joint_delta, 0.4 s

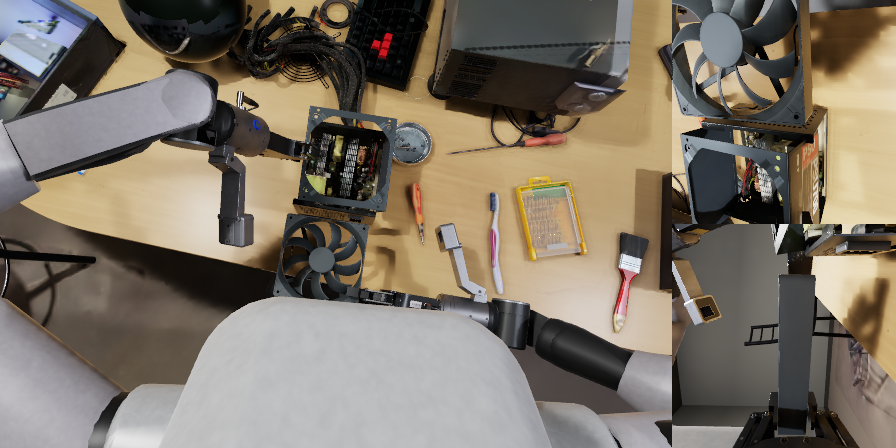R joints -5 64 -64 -110 102 14 41, 147 -4 104, 12 99 0, 0 0 -100, 25. L joints -100 56 117 -114 29 -30 -36, 367 93 138, 15 -42 -89, 14 90 -40, 24. Camera 120 25 834, 19 1 -98, 5 -100 0

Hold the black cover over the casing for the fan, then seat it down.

R500500500500500500500475 L502498500501501501501496
